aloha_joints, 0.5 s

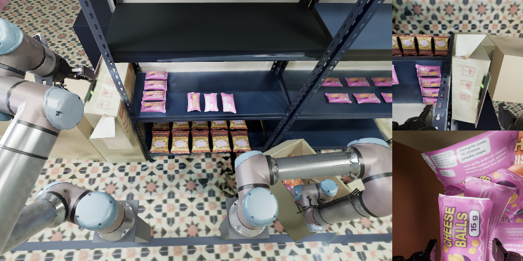R joints 0 -13 112 -204 -98 -18, 95 -786 219, -14 -26 -95, 94 28 -22, 76. L joints 72 -127 112 -103 -81 -16, 374 336 993, 50 1 -87, -3 100 -1, 88. Camera -147 -35 1507, 53 -3 -85, -3 -100 2
[1.260, -2.216, 1.955, -1.800, -1.407, -0.285, 1.00, 0.002, -0.231, 1.963, -3.559, -1.717, -0.321, 0.87]

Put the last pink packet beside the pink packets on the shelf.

[1.260, -2.216, 1.955, -1.800, -1.407, -0.285, 1.00, -0.040, -0.228, 1.961, -3.530, -1.617, -0.339, 0.87]
